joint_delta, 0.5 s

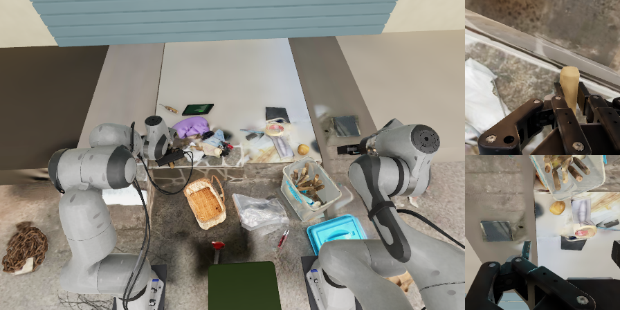R joints -3 -63 -7 -160 -2 125 -5, 349 -437 396, 48 2 -88, 0 100 2, 87. L joints -3 28 -5 -122 4 150 -32, 569 302 19, 0 0 -100, -37 93 0, 20. Camera -138 12 1178, 54 -2 -84, -5 -100 -1

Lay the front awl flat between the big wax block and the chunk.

L494443493509491434495480
